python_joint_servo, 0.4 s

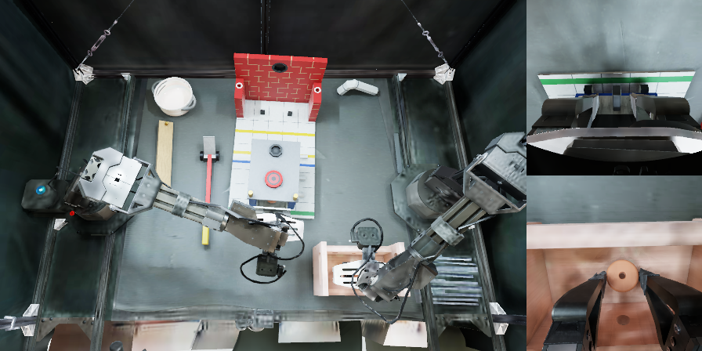R joints 46 8 29 -10 63 143, -199 -236 36, 24 -2 -97, -1 -100 2, 35. L joints -17 33 -17 21 80 72, -64 -18 78, 37 -3 -93, 9 100 0, 34. Camera -256 16 965, 33 -1 -95, -1 -100 1
right.servo_j([0.799, 0.135, 0.511, -0.172, 1.100, 2.489])
right.gripper.move(0.035)
left.servo_j([-0.304, 0.572, -0.293, 0.371, 1.389, 1.256])
left.gripper.move(0.034)

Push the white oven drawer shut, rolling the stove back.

right.servo_j([0.801, 0.141, 0.514, -0.176, 1.103, 2.494])
right.gripper.move(0.046)
left.servo_j([-0.243, 0.538, -0.259, 0.383, 1.365, 1.304])
left.gripper.move(0.006)
